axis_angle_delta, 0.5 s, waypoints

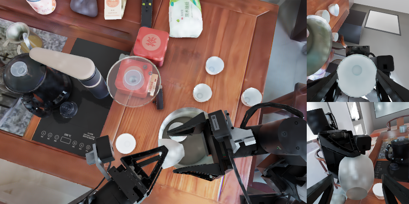R 173 -11 225, -7 100 0, 96 7 -27, 71. L 163 23 229, 60 -78 -19, 27 -2 96, 55. Camera 173 38 630, 24 -2 -97, -6 -100 1

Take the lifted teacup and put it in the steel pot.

right position: 0.1 0.3 0.0; rotation: 0.09 0.23 -0.97 0.9; gripper: 7.2
left position: 0.0 0.0 0.0; rotation: -0.55 -0.18 -0.82 0.4; gripper: 4.9
